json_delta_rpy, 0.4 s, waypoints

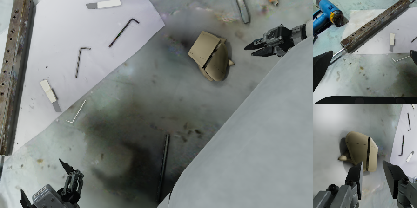R 146 -338 151, 50 49 -71, 70 25 66, 30. L 306 217 246, 81 -11 -57, -14 -99 -2, 101. Camera 119 49 1209, 11 -12 -99, -74 -67 0

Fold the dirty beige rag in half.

{"done": true}
